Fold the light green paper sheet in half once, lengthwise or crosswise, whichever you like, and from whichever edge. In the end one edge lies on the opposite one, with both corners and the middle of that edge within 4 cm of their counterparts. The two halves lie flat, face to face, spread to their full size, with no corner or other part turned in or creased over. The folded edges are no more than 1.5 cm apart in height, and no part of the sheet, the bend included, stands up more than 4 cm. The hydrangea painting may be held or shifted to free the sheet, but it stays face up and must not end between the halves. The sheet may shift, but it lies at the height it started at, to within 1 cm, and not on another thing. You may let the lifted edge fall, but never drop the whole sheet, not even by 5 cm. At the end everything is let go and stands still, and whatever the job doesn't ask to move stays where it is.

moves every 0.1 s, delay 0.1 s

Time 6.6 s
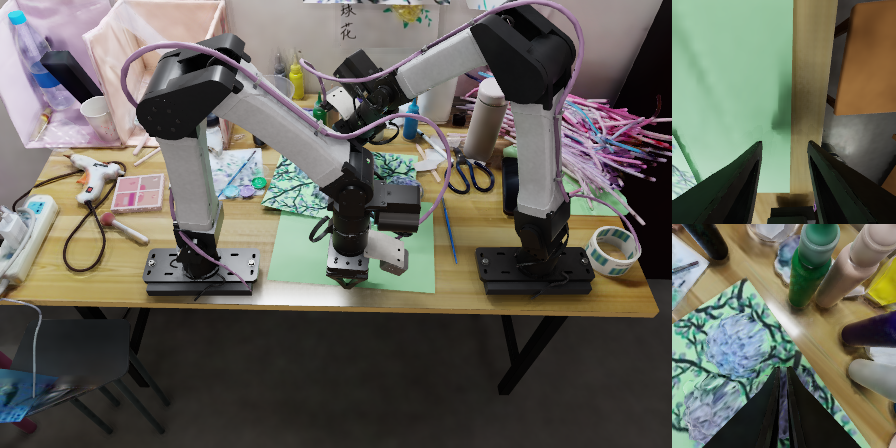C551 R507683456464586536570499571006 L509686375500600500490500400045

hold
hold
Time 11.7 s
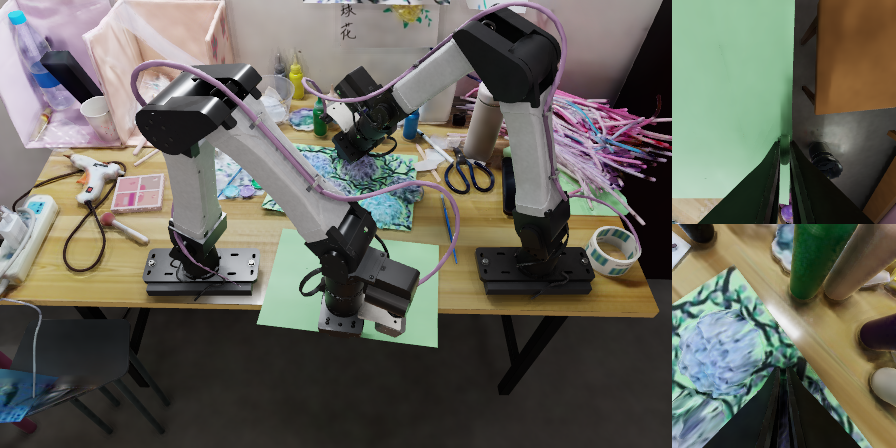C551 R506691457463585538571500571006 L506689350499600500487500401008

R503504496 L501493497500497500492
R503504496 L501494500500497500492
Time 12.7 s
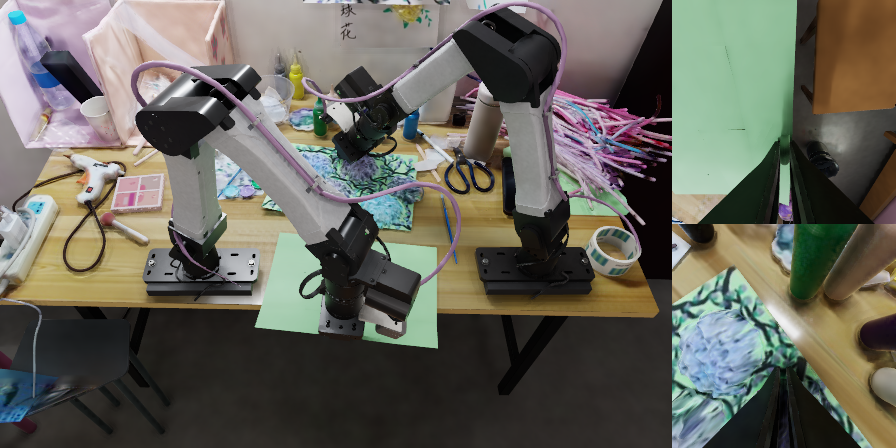C551 R506691457463585538571500571006 L506688349498600500489500401008

R503504496 L501498500
R503504496 L502498500
R503504496 L501498500
R503504496 L501498499
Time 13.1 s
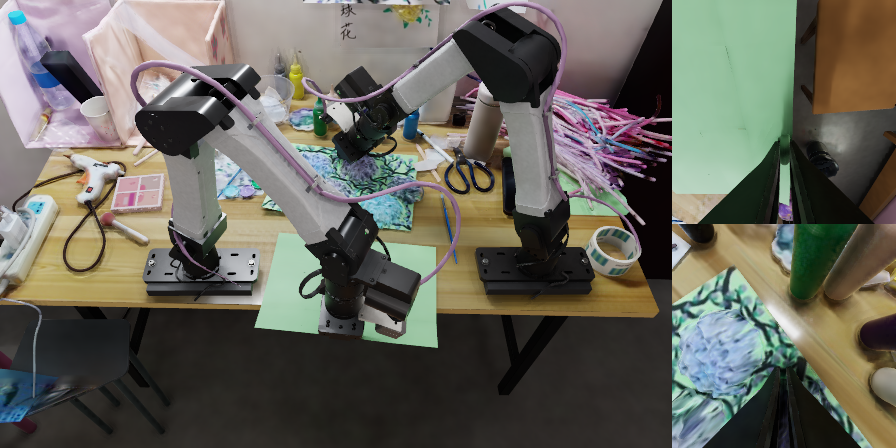C551 R506691457463585538571500571006 L506688349498600500489500401008

R503504496
R503504496
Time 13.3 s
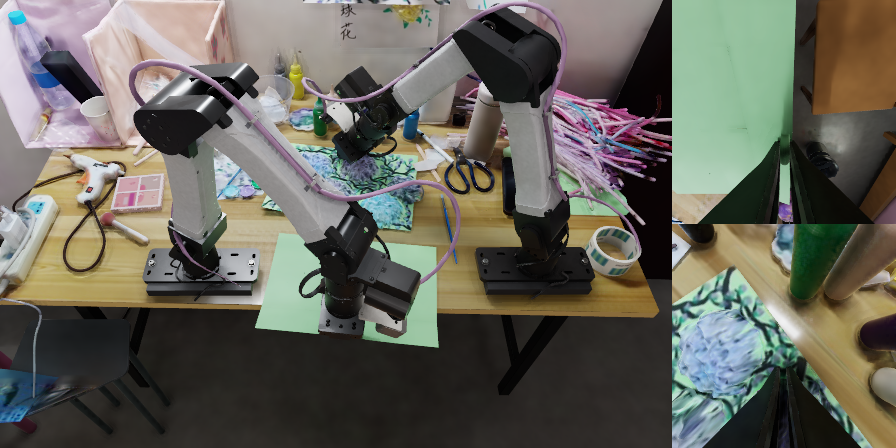C551 R506691457463585538571500571006 L506687349499600500489500401008

R503504496
R503504496
R501498498 L501487506
R499493500 L502473512
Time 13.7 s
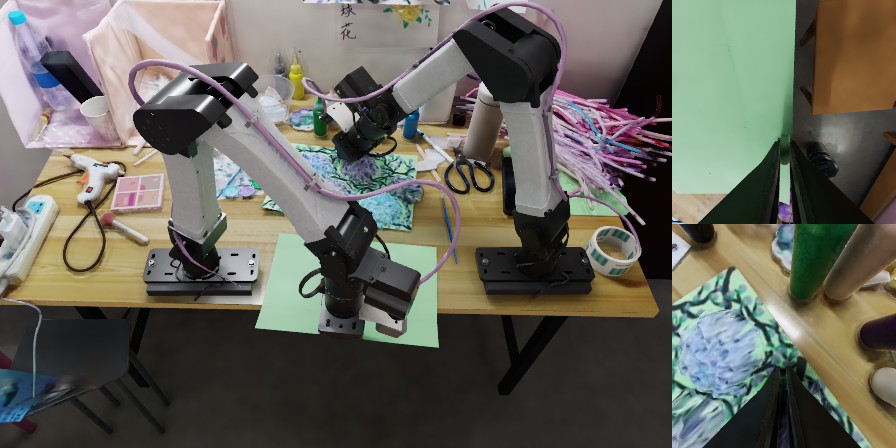C551 R506691457463585538571500571006 L506687349499600500489500401008

R498488502 L502464515
R497474503 L503459528
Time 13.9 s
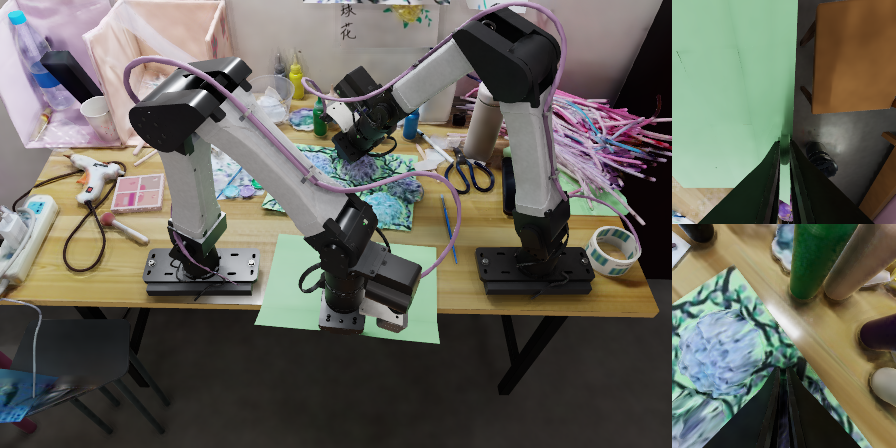C551 R506691457463585537571500571006 L507683350500600499490499400008

R496461505 L499461539501502502492
R499448507 L496471547502503504492
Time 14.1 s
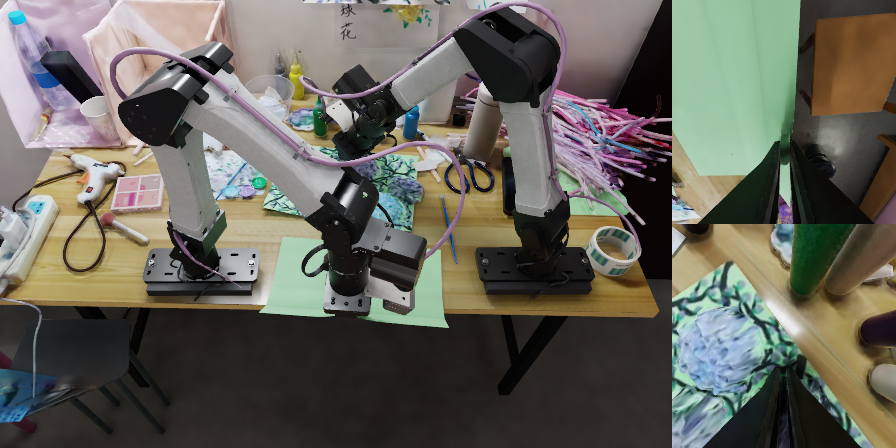C551 R507691456466588534571499571006 L509676354503600498492498400008

R500436509504499504500 L494479547502504505492
R501430511506499506500 L494486541502506505492
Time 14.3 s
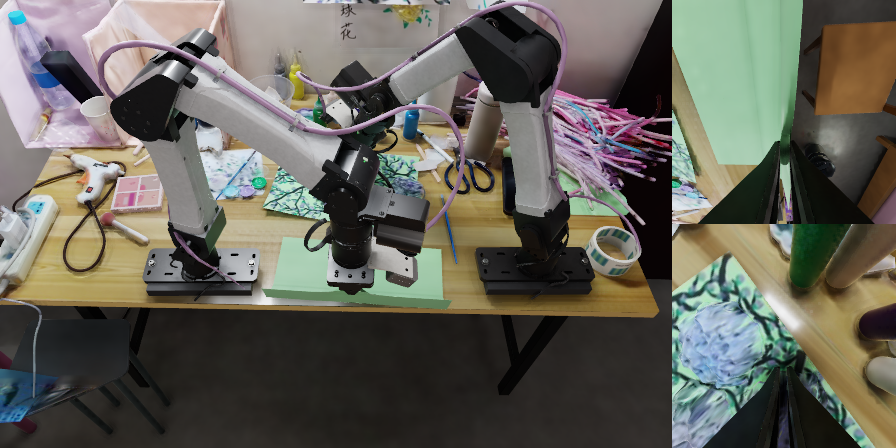C551 R508689455470590531571499571006 L509670361503600499494499400008

R507429512507499507514 L496494540501506504492
R514433514507499507514 L499497542501506502492
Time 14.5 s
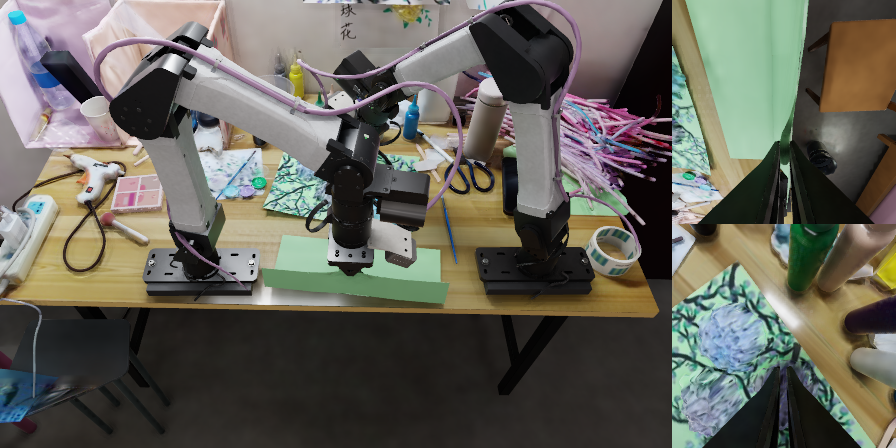C551 R510683454470590531571499571009 L509669368501600499494499400008

R518440512506499507508 L500500541501506501492
R520441510506498506514 L501507540501506501492
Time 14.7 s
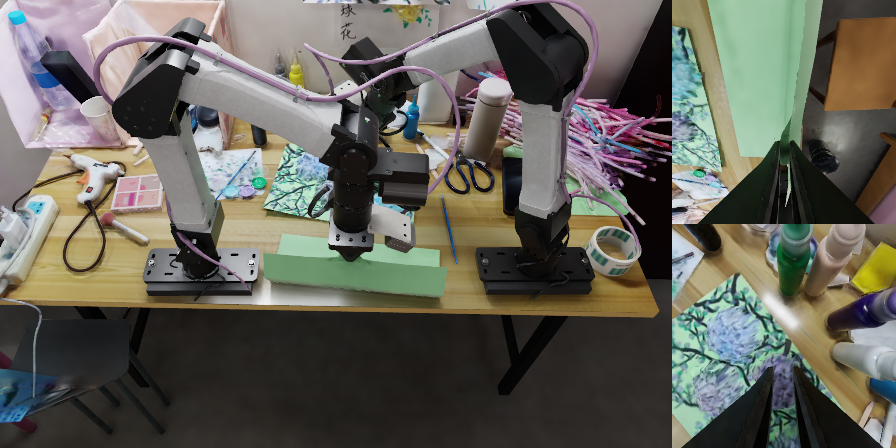C551 R513677455469590532571500570020 L509668375500600499495499400008

R521443507506497506514 L502513539501507501492
R521445506506497506507 L503518537501506501492
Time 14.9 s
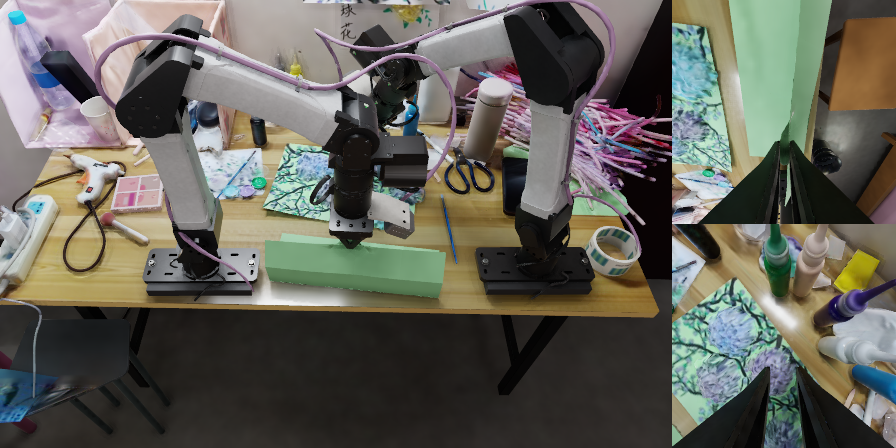C551 R517672456469590532572500569029 L509668381500600499494499400008

R522445506506497506514 L503529534501506502492
R523447505506497505514 L502538530500506503492
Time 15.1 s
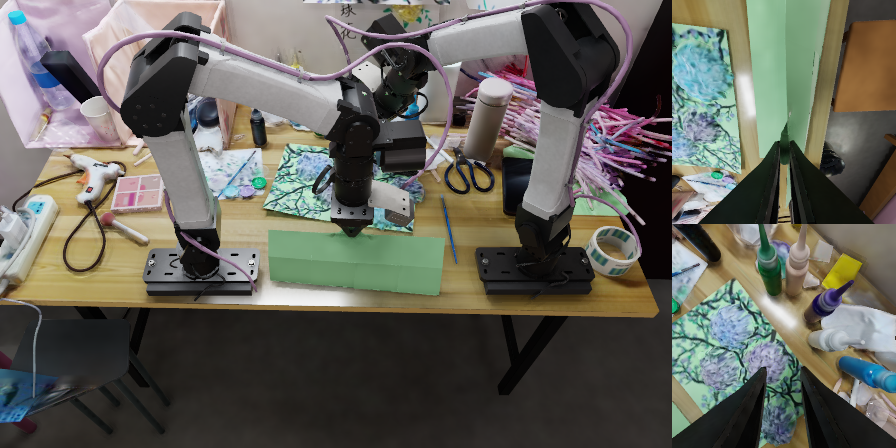C551 R521667457469589532572500569036 L510669387501600499494499400008

R521449504506496505508 L501540527500506502492
R513454504507496505500 L502531519500505501492
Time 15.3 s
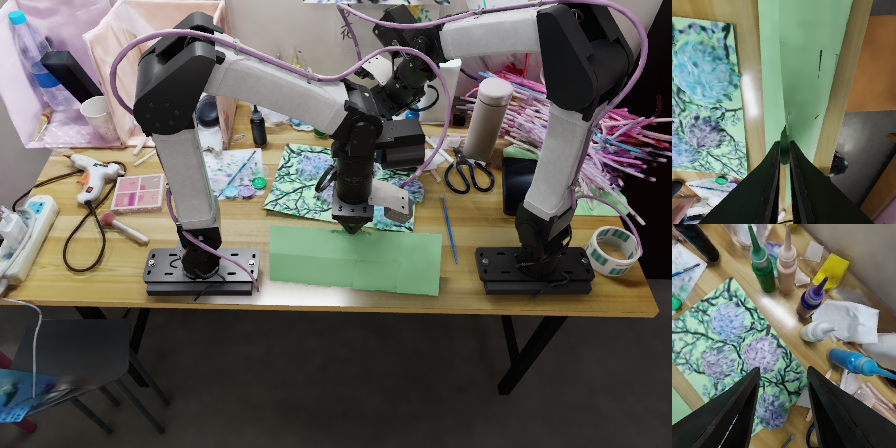C551 R526664456469590531572501569047 L510674392500600499494499400008

R509454505508496506513 L503527513501505500492
R506455507508497506513 L503526509501504500492
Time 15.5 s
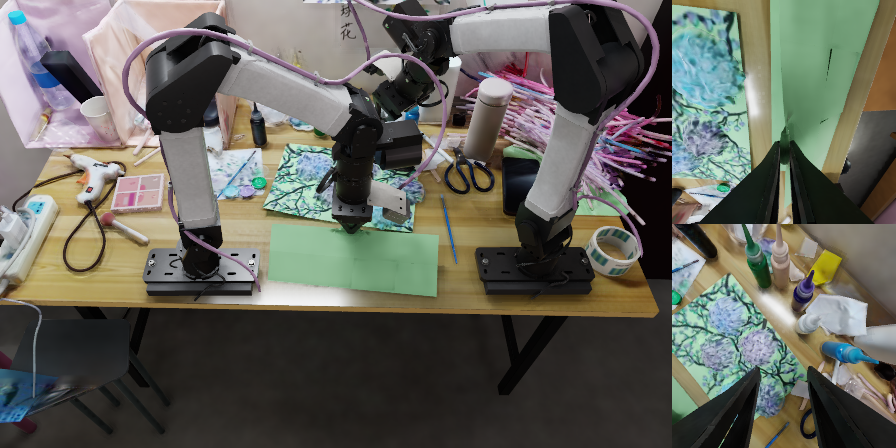C551 R530661455470590530572501570053 L511678395500600499492499400008

R506453509509497507507 L500528509500503501492
R505453510510497507500 L498527509500502502492
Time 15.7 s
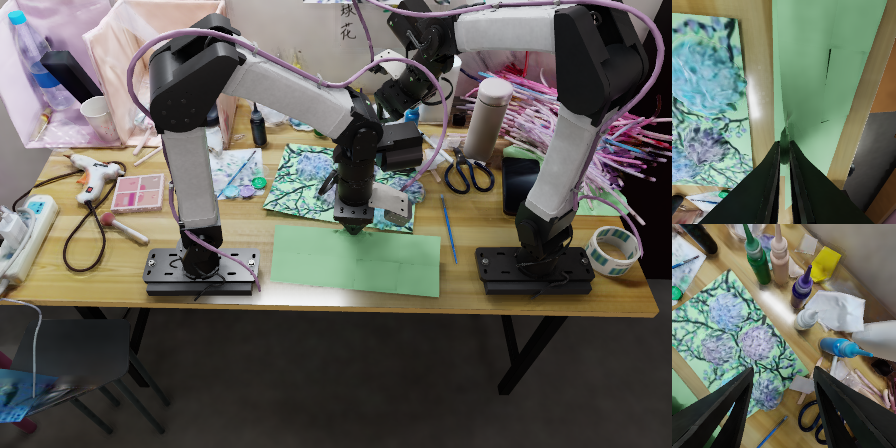C551 R531660455470591529572501570059 L511680396501600499491499400008

R503455509510497507500 L499524508500502502492
R502457509510497507500 L499521506500502502492
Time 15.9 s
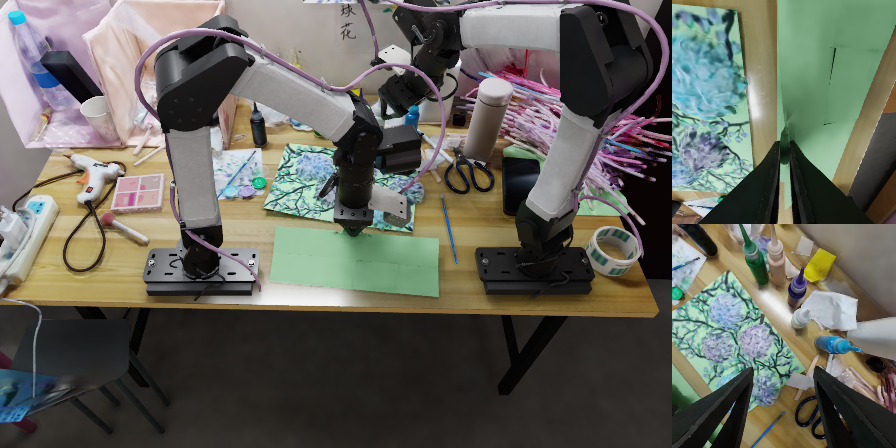C551 R533659455470591529571501570059 L511683397500600499491499400008

R501458509509498507500 L498520505500502502492
R501458509510498507500 L496520505
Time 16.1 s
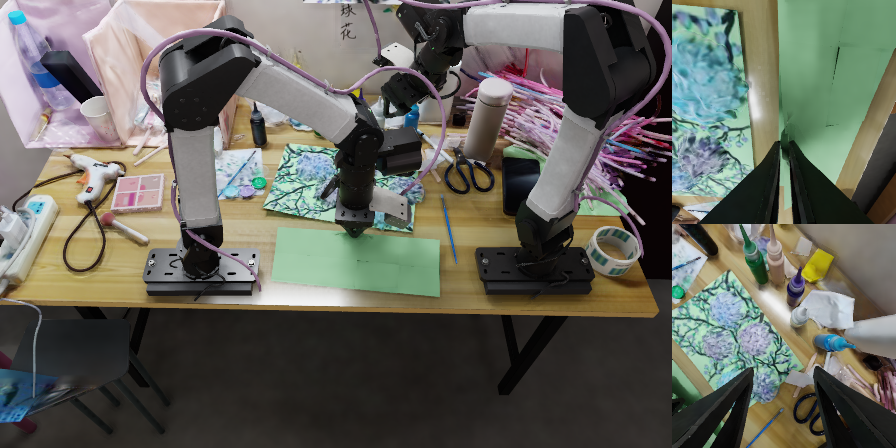C551 R534658455470591529571502570059 L512684398501600499491499400008

R501458509510498507500 L496520505500502502492
R500458509510498507500 L495519504500502503492
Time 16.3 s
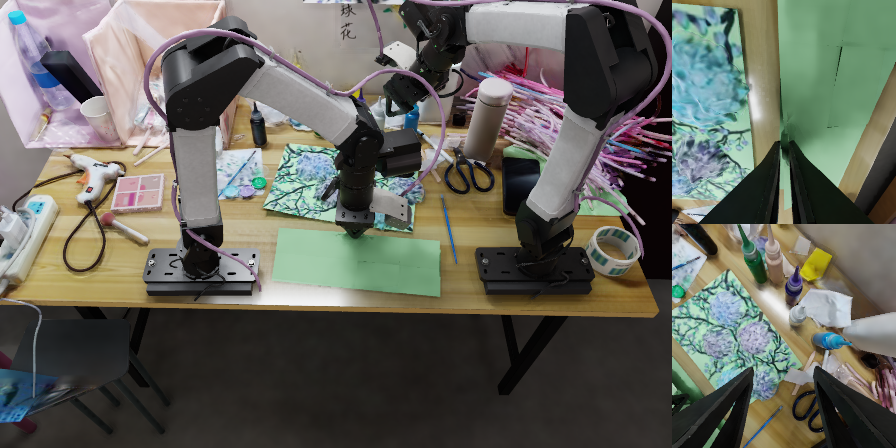C551 R535657455470591529571502570059 L512686398501600499491500400008

R498460510510498507500 L495516503500502503492
R496462510510498507500 L495513502500502503492
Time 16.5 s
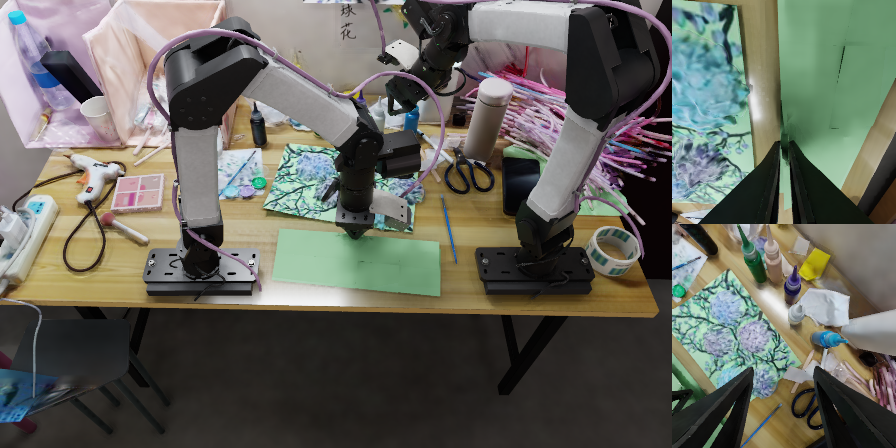C551 R536656455470591529571502570059 L512687398501600499491500400008

R496464509510498507500 L494512502500501503492
R496464509510498507500 L494512502500501503492
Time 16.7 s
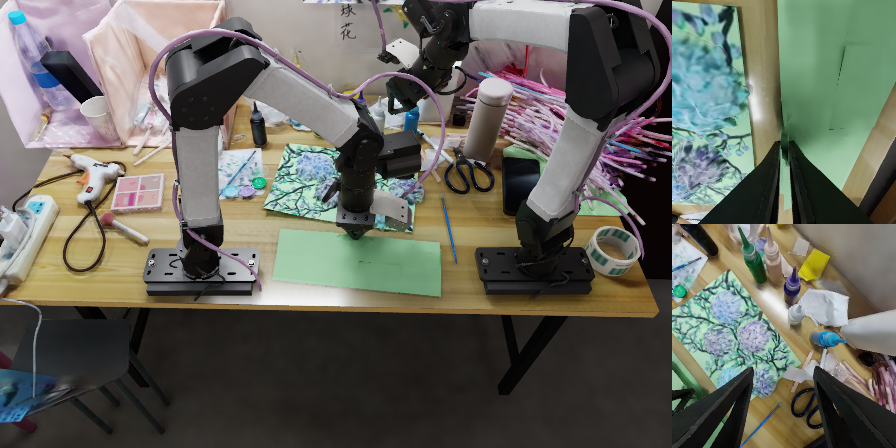C551 R536656455470591528571502570059 L512687398502600500490500400008

R495464510511498507500 L493512502500501503492
R495467509510498506500 L494510501500501503492
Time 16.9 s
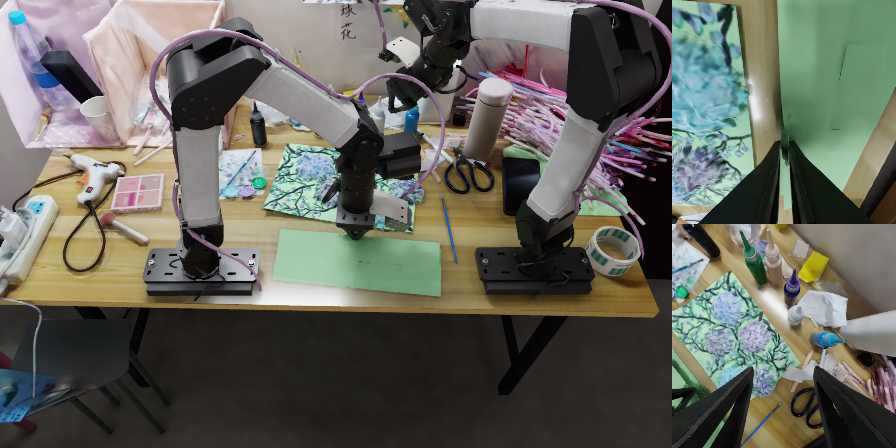C551 R536653456468590530571502570059 L512688399501600499490500400008

R496479506507499504500 L496505501
R498492504503499502500
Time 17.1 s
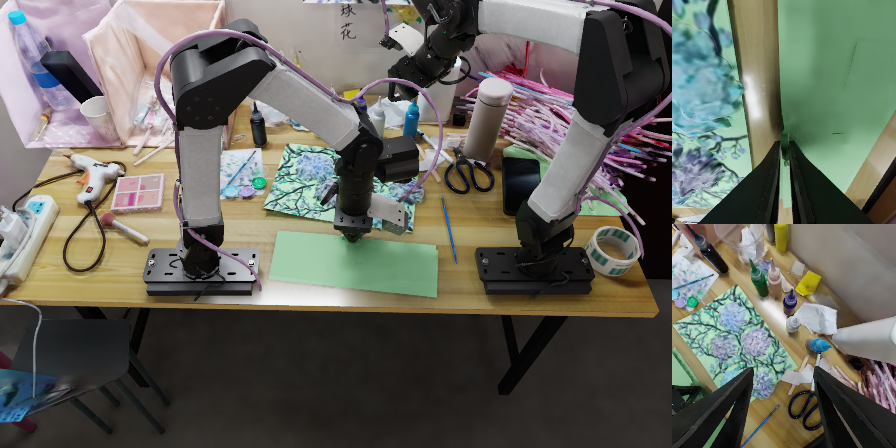C551 R535647457465587535570500571059 L511690399499600499490499401008

R499501502
R500503502
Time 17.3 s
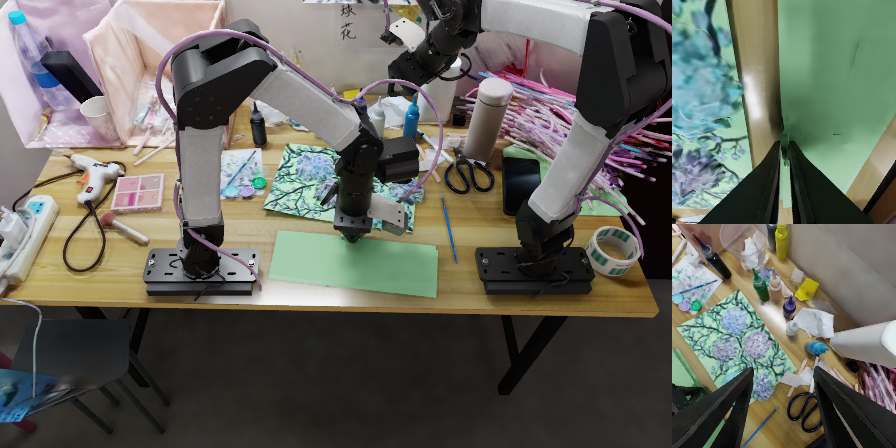C551 R535646457464586536570500572059 L511690399499600500489499401008

R499503501
R499503501
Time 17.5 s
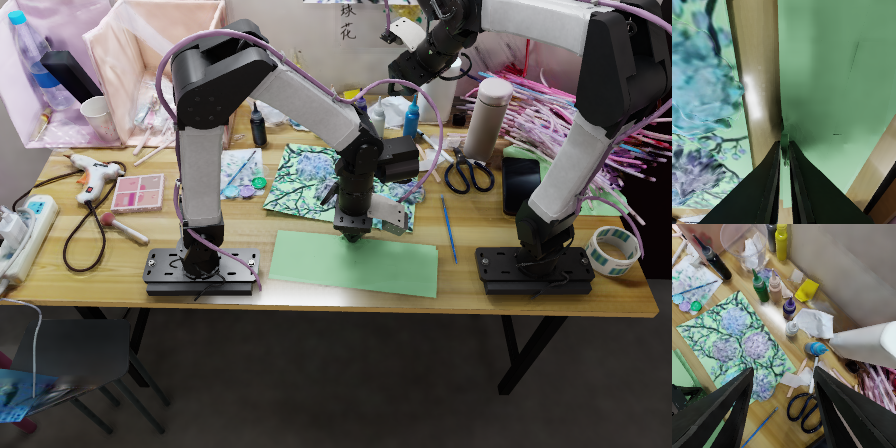C551 R535646458463586536570500572059 L511690399499600500489500401008

R500503500
R500504500
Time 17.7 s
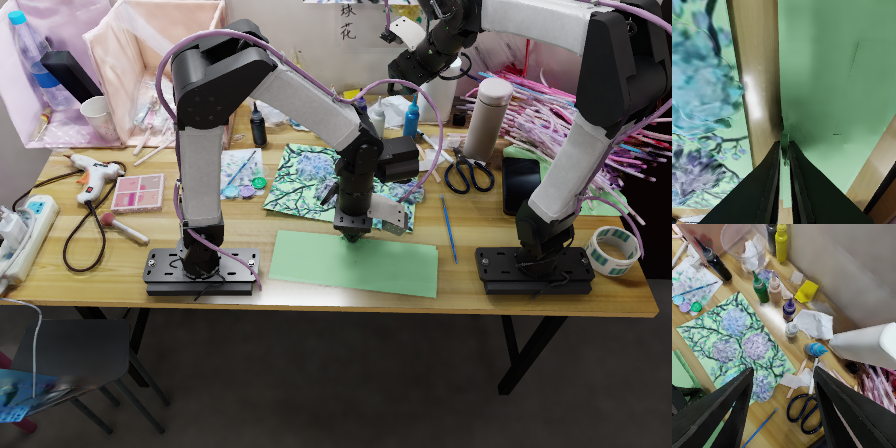C551 R535646458463586536570499572059 L511690399499600500489500401008

R500504499
R500504499
R500504499
R500504499
R501504499
R501503499
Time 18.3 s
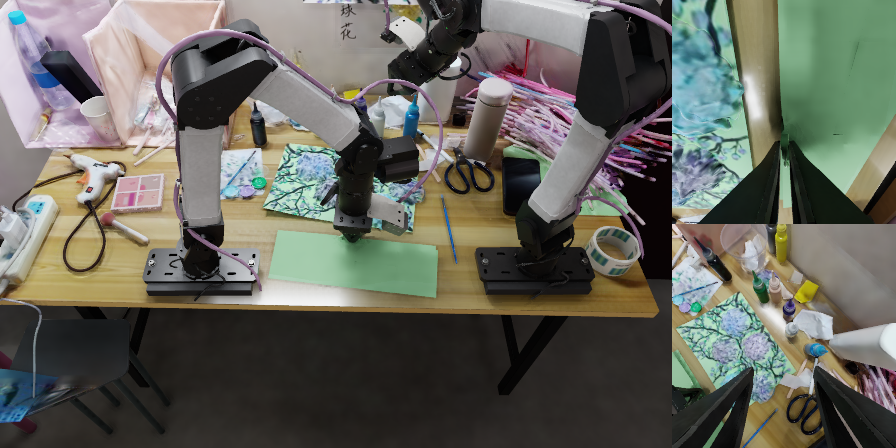C551 R534646458463586536570499572059 L511690399499600500489500401008

R501502499
R500502499
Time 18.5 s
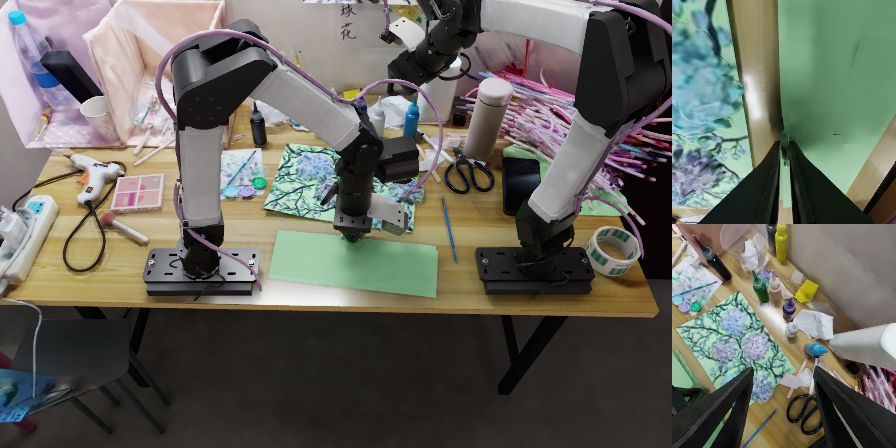C551 R534646458463586536570499572059 L511690399499600500489500401008

R501502499
R501502499
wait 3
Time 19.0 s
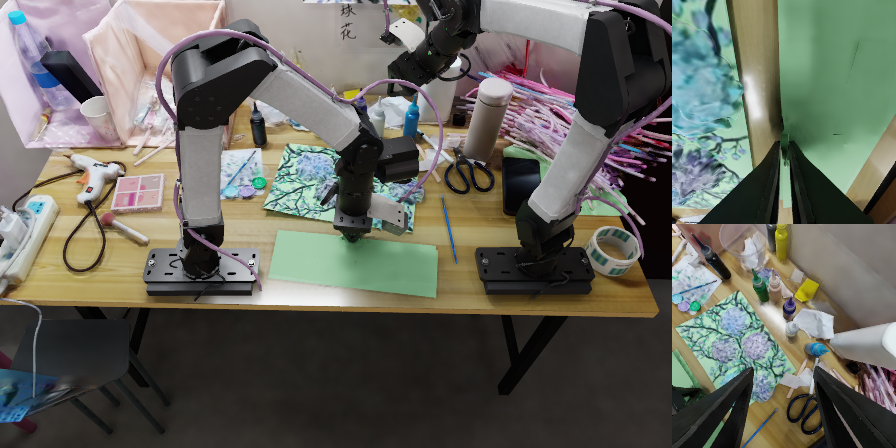C551 R535646458463586536570500572059 L511690399499600500489500401008

hold
L500499500500500500514
L500498500500500500513
L500486500500500500530
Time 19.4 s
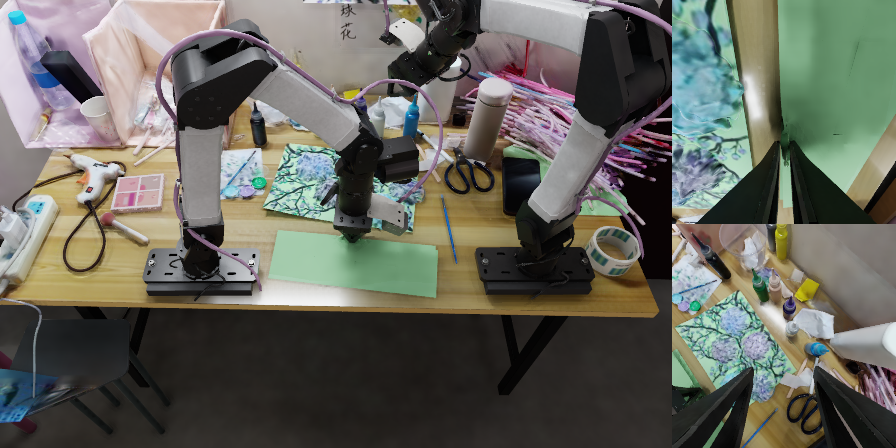C551 R535646458464586536570500572059 L511690399499600500489499401015

L500473500500500500520
L498453501500500499530
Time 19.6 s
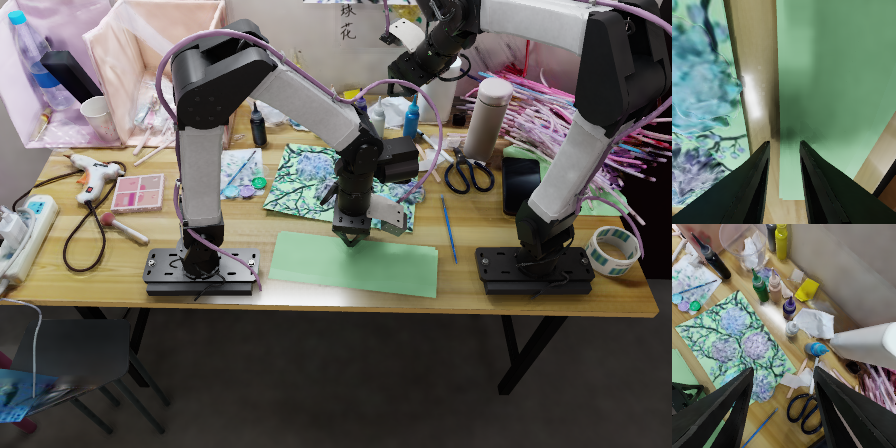C551 R535646458464586536570500572059 L510690399497600499489499401034

L500435502501500497521
L495424501501500497531
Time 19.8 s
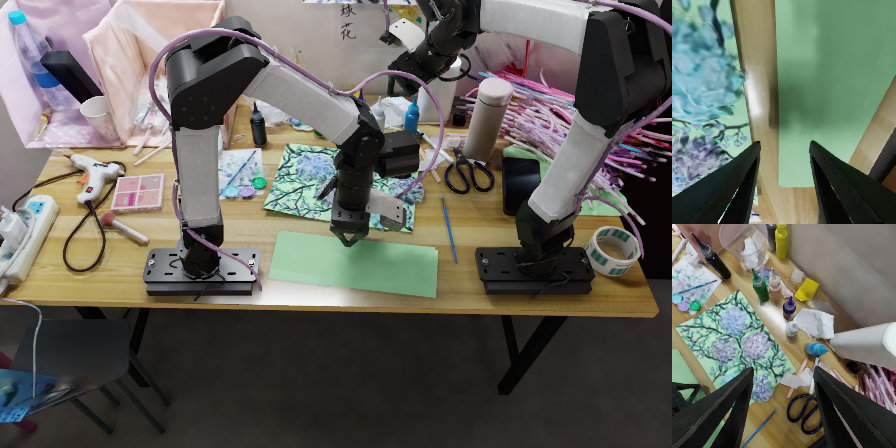C551 R535646458464586536570500572059 L510684399497600499490499401054

L487422499500501500521
L485446498499501502511
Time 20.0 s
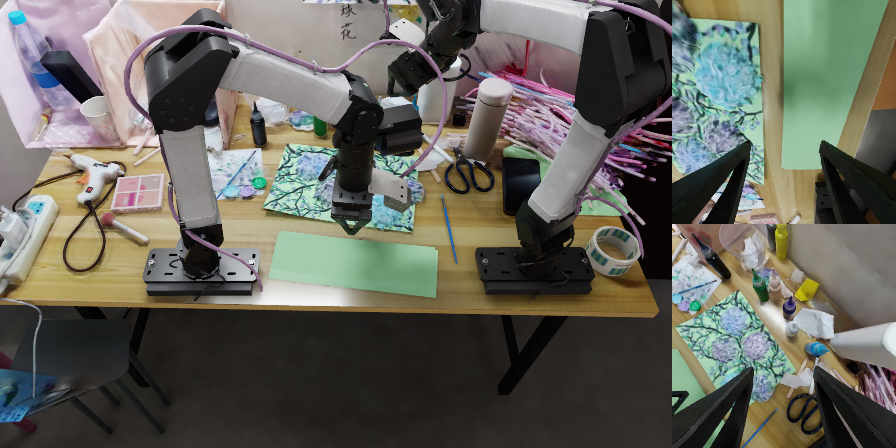C551 R535646458464586536570500572059 L511672400501600500490500401074

L486470497499501503500
L488489497499501504500
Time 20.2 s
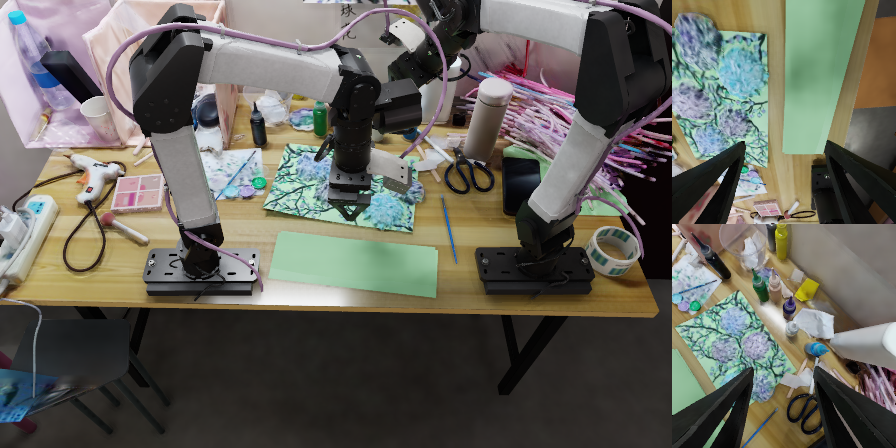C551 R535646458464586536570500572059 L509663400501600500490501400079

L494494498
L499494499
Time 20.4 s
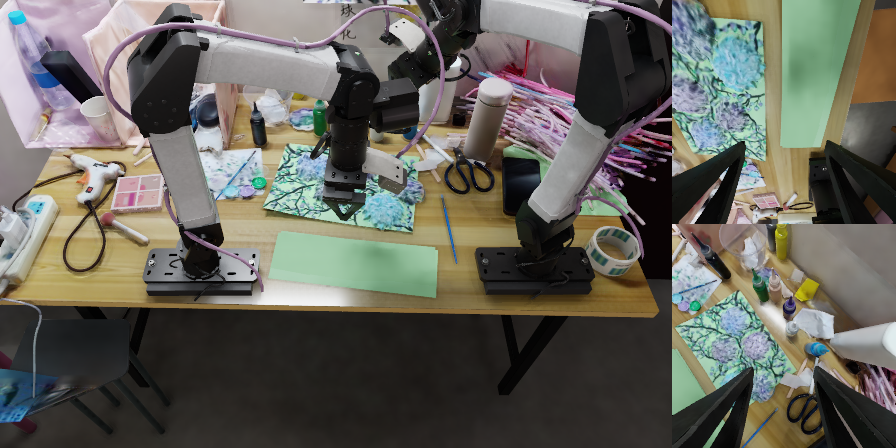C551 R535646458464586536570500572059 L507663399498600499490499400079

L502494500
L503494501
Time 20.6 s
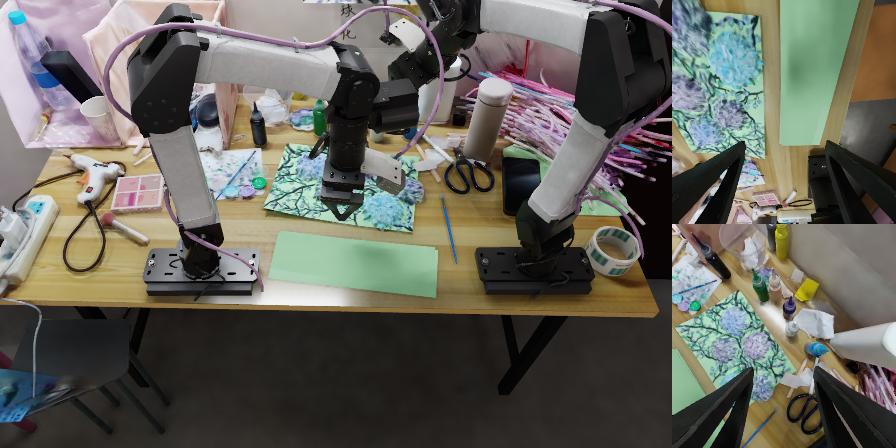C551 R535646458464586536570500572059 L506663399497600499490499400079

L504495501
L503496501
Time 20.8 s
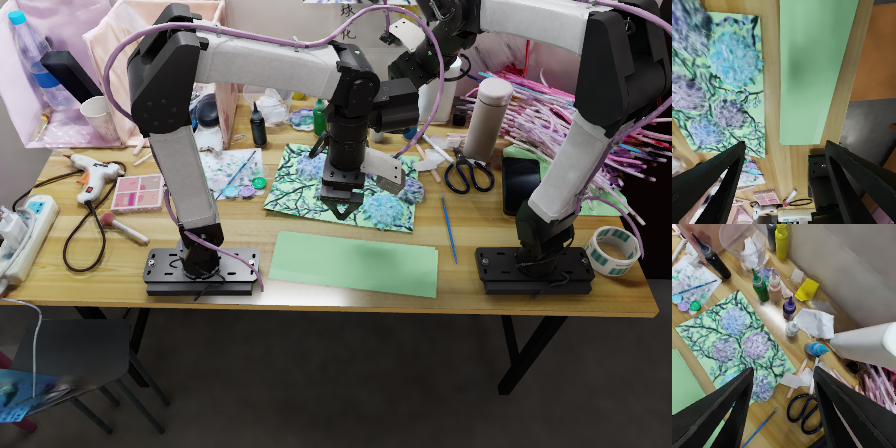C551 R535646458464586536570500572059 L507662399497600499490499401079

L502497500
L501498500
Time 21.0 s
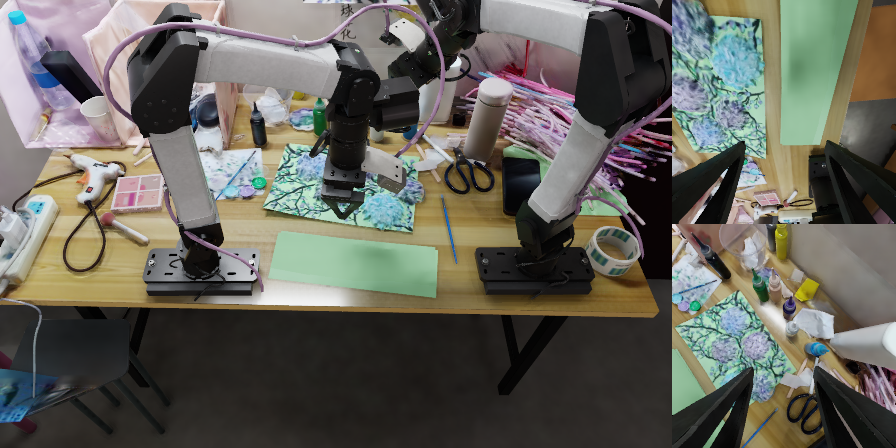C551 R535646458464586536570500572059 L507662399498600499490499401079

L501498500
hold
hold
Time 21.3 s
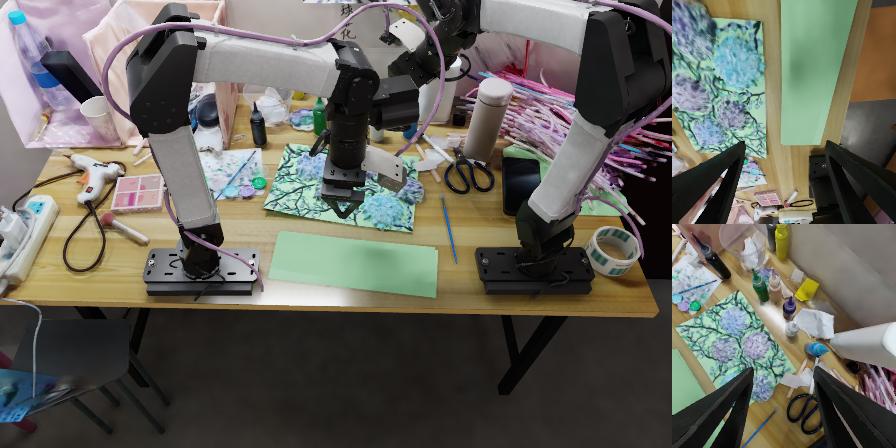C551 R535646458464586536570500572059 L507661399498600500490499401079

hold
hold
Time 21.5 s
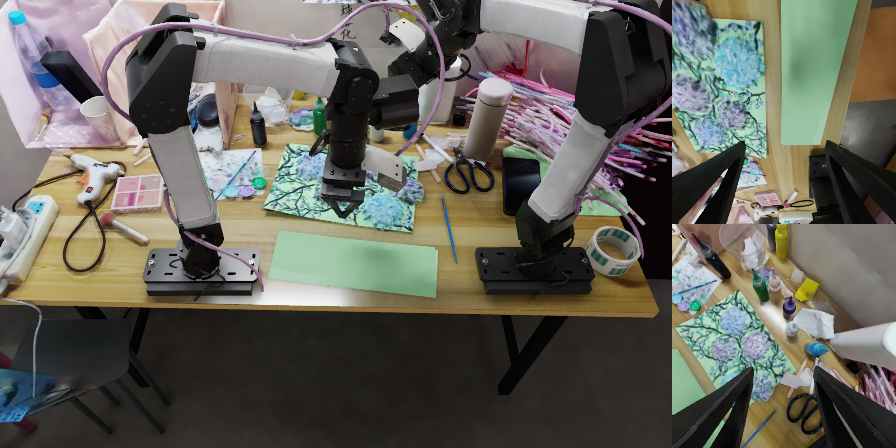C551 R535646458464586536570500572059 L507661399499600500490500401079

hold
hold
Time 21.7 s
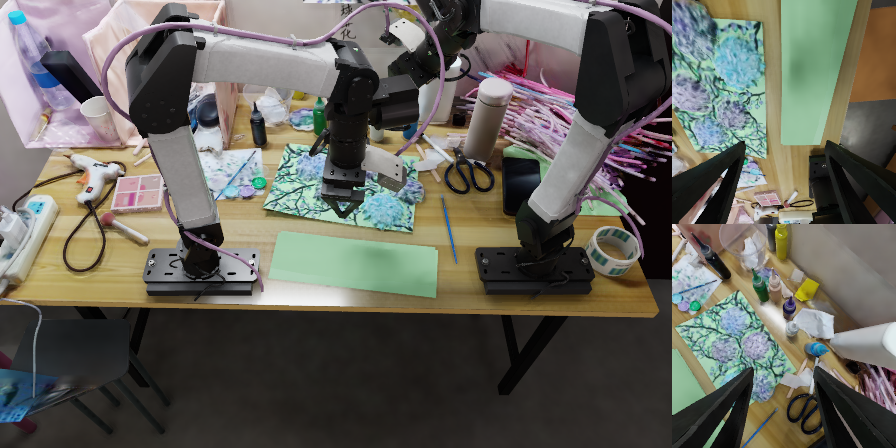C551 R535646458464586536570500572059 L507661399499600500490500401079

hold
hold
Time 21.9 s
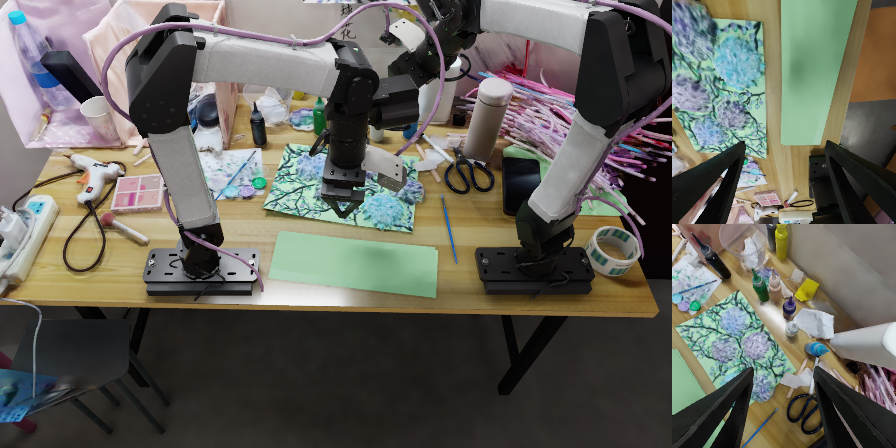C551 R535646458464586536570500572059 L507661399499600500490500401079

hold
hold
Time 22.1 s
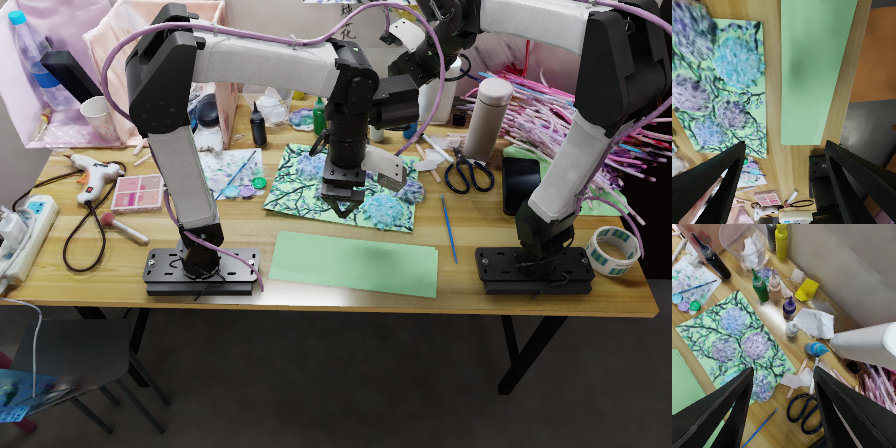C551 R535646458464586536570500572059 L507661399499600500490500401079

hold
hold
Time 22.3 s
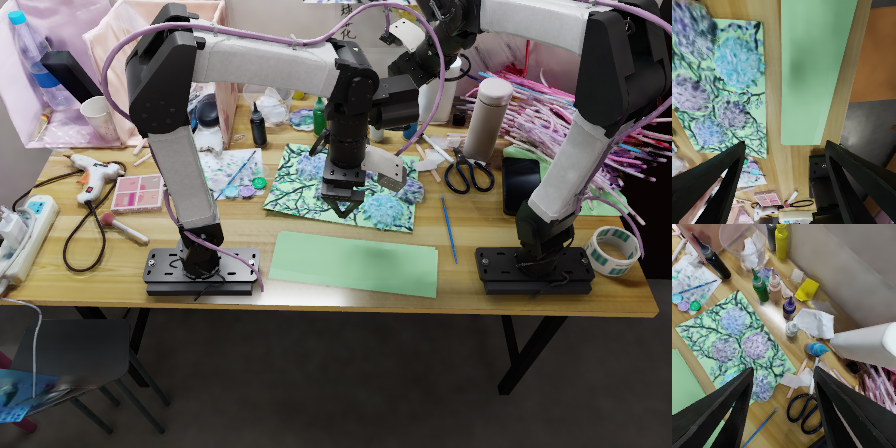C551 R535646458464586536570500572059 L507661399499600500490500401079

hold
hold
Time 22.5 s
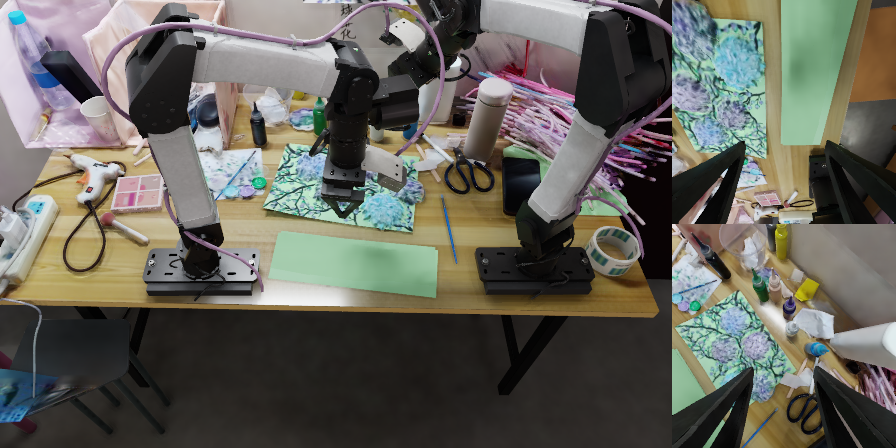C551 R535646458464586536570500572059 L507661399499600500490500401079

done
